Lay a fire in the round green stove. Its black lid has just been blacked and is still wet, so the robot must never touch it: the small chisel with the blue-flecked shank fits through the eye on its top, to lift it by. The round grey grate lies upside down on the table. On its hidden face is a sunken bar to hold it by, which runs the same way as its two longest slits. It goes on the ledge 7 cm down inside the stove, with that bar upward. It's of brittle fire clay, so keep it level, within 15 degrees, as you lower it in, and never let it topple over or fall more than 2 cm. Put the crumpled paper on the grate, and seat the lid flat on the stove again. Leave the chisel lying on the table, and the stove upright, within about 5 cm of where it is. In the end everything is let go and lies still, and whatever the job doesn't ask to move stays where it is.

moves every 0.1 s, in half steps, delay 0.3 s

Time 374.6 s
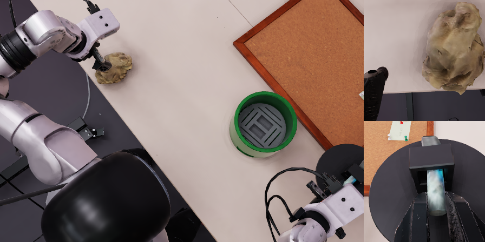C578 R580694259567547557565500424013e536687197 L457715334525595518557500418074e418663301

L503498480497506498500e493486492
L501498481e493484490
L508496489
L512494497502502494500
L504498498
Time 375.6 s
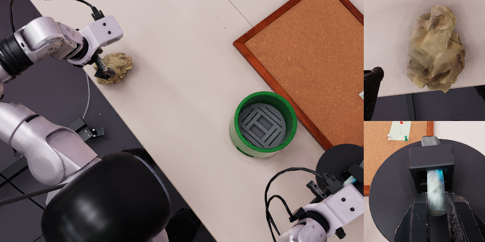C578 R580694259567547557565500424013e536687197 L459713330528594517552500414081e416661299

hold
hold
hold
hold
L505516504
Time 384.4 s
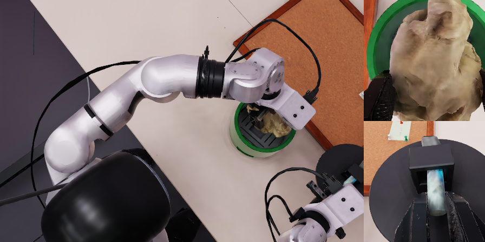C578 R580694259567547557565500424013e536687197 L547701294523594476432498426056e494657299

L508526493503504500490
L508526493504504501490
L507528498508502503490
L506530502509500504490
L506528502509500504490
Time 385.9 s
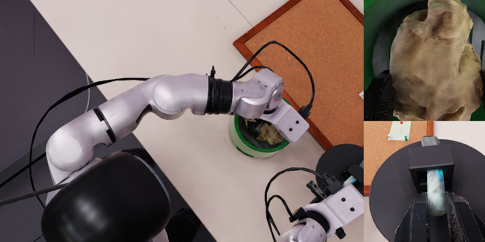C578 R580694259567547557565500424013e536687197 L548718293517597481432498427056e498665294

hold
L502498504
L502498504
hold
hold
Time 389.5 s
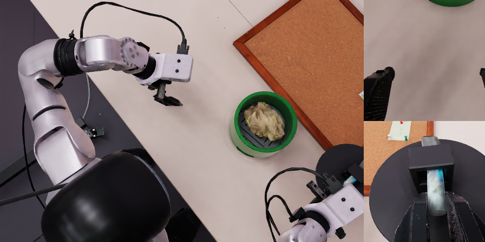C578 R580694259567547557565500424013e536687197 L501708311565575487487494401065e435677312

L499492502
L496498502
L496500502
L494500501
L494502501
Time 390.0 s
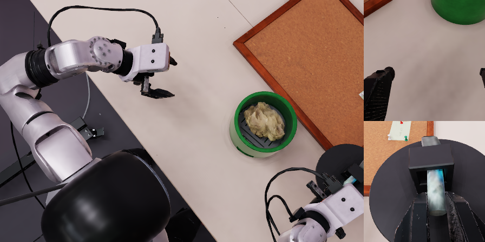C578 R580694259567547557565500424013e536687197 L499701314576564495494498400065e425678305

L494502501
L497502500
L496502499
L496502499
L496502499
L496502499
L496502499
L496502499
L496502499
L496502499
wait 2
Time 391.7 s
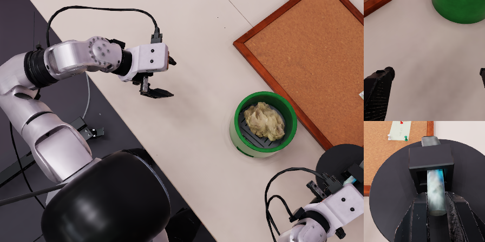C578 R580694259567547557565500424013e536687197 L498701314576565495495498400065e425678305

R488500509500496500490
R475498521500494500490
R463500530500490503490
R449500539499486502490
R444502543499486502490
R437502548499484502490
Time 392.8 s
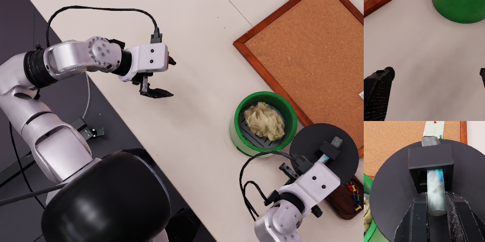C578 R567693270561547564573501431013e537689204 L498701314576565495495499400065e424678305

R438506544497484500490
R442506542497486500490
R459506529499490502490
R465510524499494502490
R470512520498496499490
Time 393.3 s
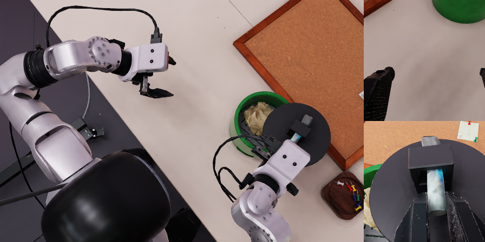C578 R554692280554547570579501439013e538690212 L498701314576565495495499400065e424678305

R468510523498494499490e501498516
R481504516e504494508
R483508513
R484510511
R486510512
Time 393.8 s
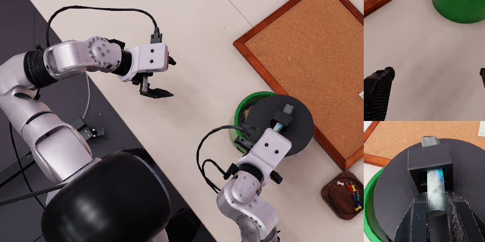C578 R547694285550548572582501443013e537692217 L498701314576565495495499400065e424678305

R487510510
R487512510
R487512508
R491510506
R495508504e501498498
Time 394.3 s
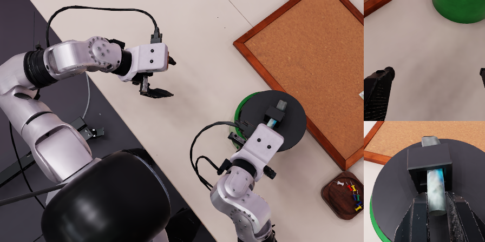C578 R545695287550547573582501443013e537692219 L498701314576565495495499400065e424678305

R496506502e502496497
R496504502
R495500504
R498498503
R498498503
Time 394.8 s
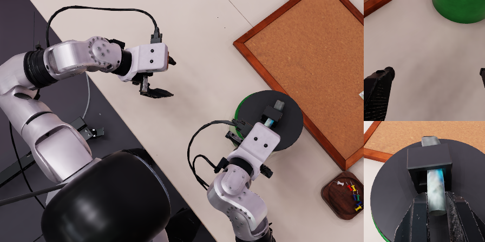C578 R544697287550548572582501442013e536692219 L498701314576565495495499400065e424678305

R498498503
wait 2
R498502503
R498506503
R496508502
R497512500
R497516500
R497518500
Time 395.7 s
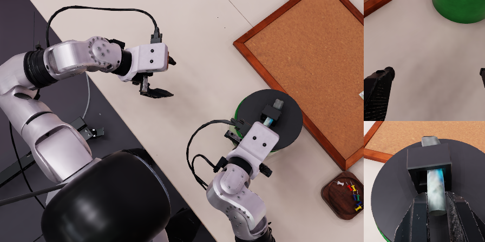C578 R544697288550547572582500443013e536692219 L498701314576565495495499400065e424678305

R497518500
R497520500
R497520500
R497520500
R497514500
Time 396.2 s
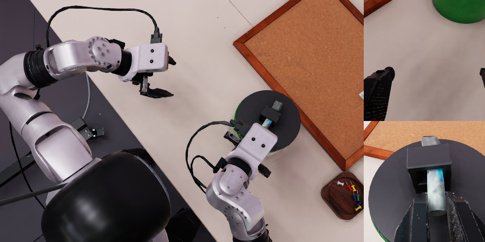C578 R544700288550547572582500443013e535694218 L498701314576565495495499400065e424678305

R494510501
R496508499
R496508499
R496508499
R496508499
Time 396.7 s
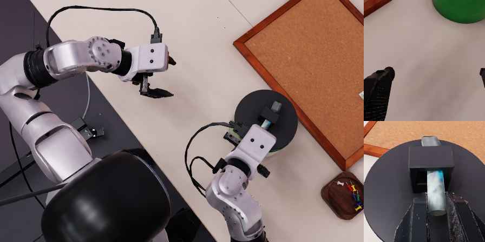C578 R544701288550547573582500443013e534695217 L498701314576565495495499400065e424678305

R496508499
R496508499
R496508499
R497508498
R498506499
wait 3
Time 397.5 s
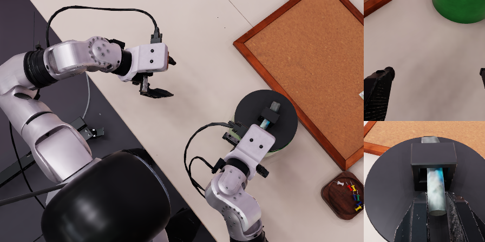C578 R543702288550547573582500443013e534695217 L498701314576565495495499400065e424678305

R498502499
R498500499
R498498499
R498496499
R490496490
R484496481
R479496475
R480498473
R479498472
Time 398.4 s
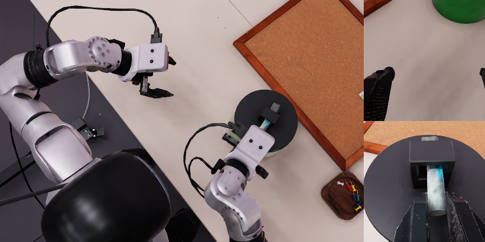C578 R543702287551547572582500443013e534696217 L498701314576565495495499400065e424678305

R480498473
R480496473
R480496473
R479498472
R479500472
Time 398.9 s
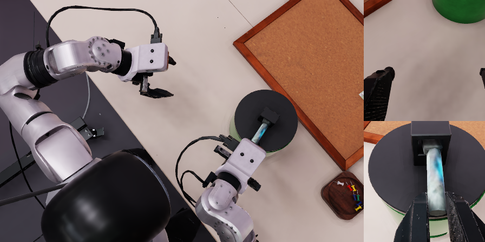C578 R539702281551547572582500443013e533697212 L498701314576565495495499400065e424678305

R489500467
R502498464e505480449
R523498452e504464421
R534498443503500502490
R538496446503502502490
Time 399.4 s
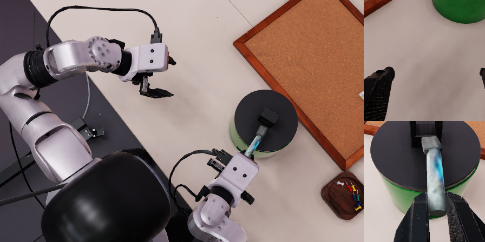C578 R537702273551547572582499442013e531696204 L498701314576565495495499400065e424678305

R541494448506504499490
R545498446507504498490
R548502438505506496490
R537490463506504492490
R529510477504502491490
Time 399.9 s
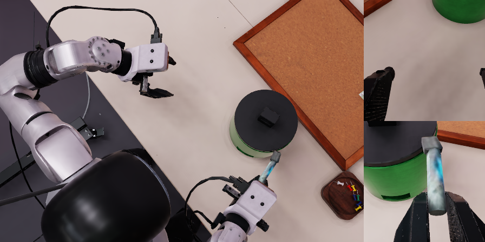C578 R543704261551550570581501441013e528689187 L498701314576565495495499400065e424678305

R520544483504500495490
R520572473
R513548482
R507550488
R502556491e482508497
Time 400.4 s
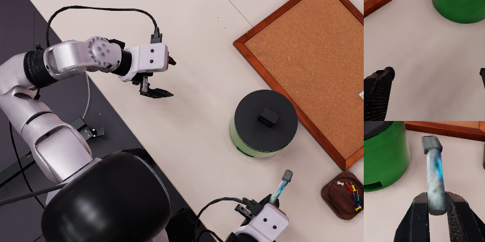C578 R549710253553548570579502439013e517687177 L498701314576565495495499400065e424678305

R500564487e480510497
R497554490
R498540493
R496534495
R495530496
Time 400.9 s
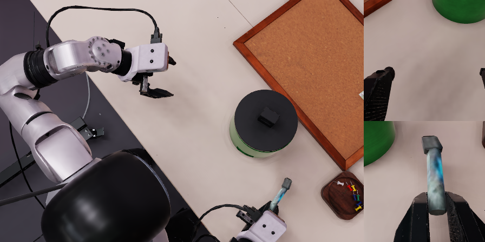C578 R552722250554547570579501439013e511691176 L498701314576565495495499400065e424678305

R495526496
R495522496
R496518499
R496514499
R496510499
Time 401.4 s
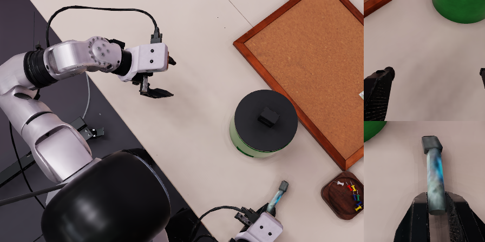C578 R552730249554547570579500439013e509693177 L498701314576565495495499400065e424678305

R496508499
R494508501
R494508501
R494506501
R494504501
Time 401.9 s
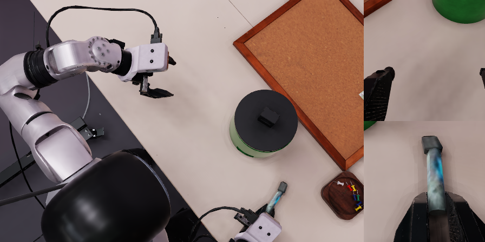C578 R552732249554547570579500439013e508694178 L498701314576565495495499400065e424678305

R496504499
R494504498
R494504498
R494504498
R494504498
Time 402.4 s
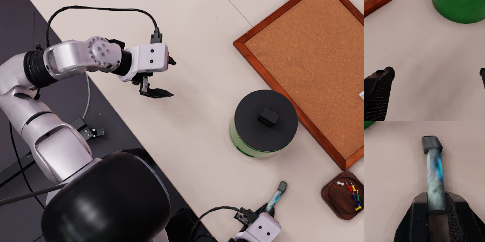C578 R552732249554547570579500439013e508694178 L498701314576565495495499400065e424678305

R494504498
R494504498
R494504498
R494504498
R496502499
R496502499
R497502498
R498502499
hold
R498504499
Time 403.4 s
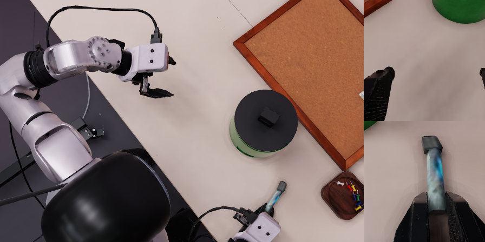C578 R551732249554547570579501439013e508694178 L498701314576565495495499400065e424678305

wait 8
R498502499500500500526
R498502499500500500526
R501500498498502499520
R502500497
R502500497
hold
hold
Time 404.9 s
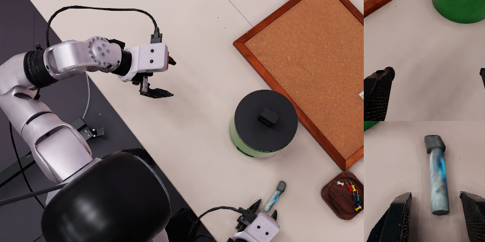C578 R551733250553547571579501439037e508694178 L498701314576565495495499400065e424678305

R501480498
R501460498
R499434494
R498420493506500499500
R493412490506500499500
R490408490508502499500
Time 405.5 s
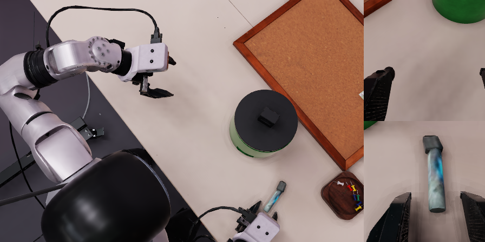C578 R551730249553549569579499439037e509692177 L498701314576565495495499400065e424678305

R494432495507502498500
R500460503507500498500
R505482504
R503490502
R503492502
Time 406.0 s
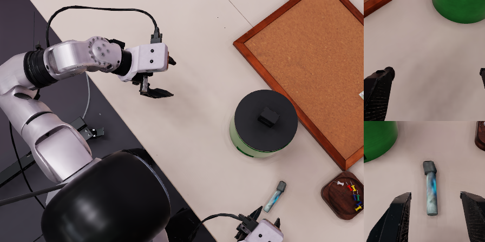C578 R548715246553548570580500439037e510683172 L498701314576565495495499400065e424678305

R503490502
R503490502
R503490502
R503492502
R503492502
R504492501
R504492501
R503492502
R506492502
R504492501
R503492502
R506492502
R506492502
R503492502
R503492502
R505492504
R505490504
R503492502
R503492502
R503492502
R503492502
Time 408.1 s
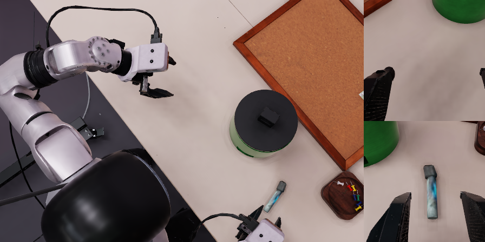C578 R548715246553548570580500440037e510683172 L498701314576565495495499400065e424678305

R503492502
R503492502
R503492502
R503492502
R503492502
R502496501
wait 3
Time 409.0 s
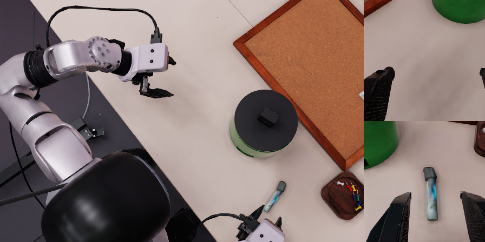C578 R549714246553547570579500439037e510683172 L498701314576565495495499400065e424678305

done
